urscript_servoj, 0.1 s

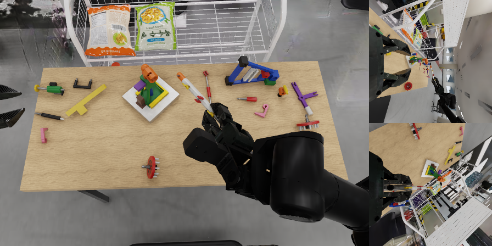R joints -29 -36 43 -144 -59 89 -51, 452 -67 217, 84 20 -50, 51 -58 63, 16. L joints -30 66 -41 -54 66 -20 -85, 476 401 242, 34 -92 -21, -94 -35 -1, 43. Camera 157 10 846, 38 -2 -92, -3 -100 0
servoj([-0.5005, -0.6227, 0.7450, -2.5171, -1.0273, 1.5546, -0.8892]) # right
rq_move(212) # right
servoj([-0.5152, 1.1484, -0.7232, -0.9370, 1.1488, -0.3448, -1.4906]) # left
rq_move(137) # left

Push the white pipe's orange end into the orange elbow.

servoj([-0.6056, -0.5692, 1.0240, -2.4615, -1.1444, 1.5381, -1.3057]) # right
rq_move(255) # right
rq_move(135) # left
